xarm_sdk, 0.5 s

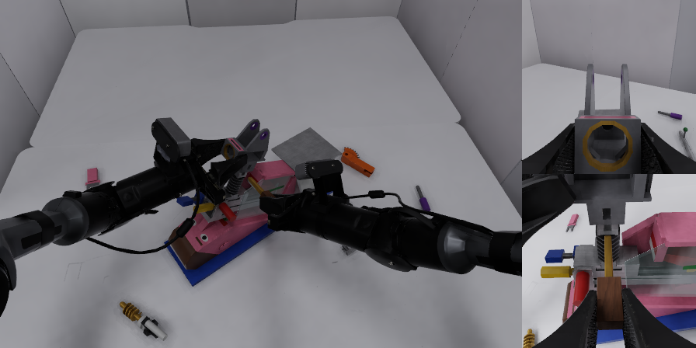R 358 -9 183, 61 67 -43, 48 -74 -47, 16. L 426 49 239, 52 -85 -11, -85 -52 -2, 38. Camera 7 37 688, 63 -5 -77, -8 -100 0
right.set_servo_cartesian([358.2, -9.2, 183.1, -132.2, -50.6, -7.6])
right.set_gripper_position(133)
left.set_servo_cartesian([426.2, 49.5, 238.5, -168.1, -83.7, -70.4])
left.set_gripper_position(320)

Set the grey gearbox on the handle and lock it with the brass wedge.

right.set_servo_cartesian([358.1, -9.3, 183.2, -132.1, -50.5, -7.7])
right.set_gripper_position(0)
left.set_servo_cartesian([422.7, 56.0, 222.8, -180.6, -83.4, -57.7])
left.set_gripper_position(0)
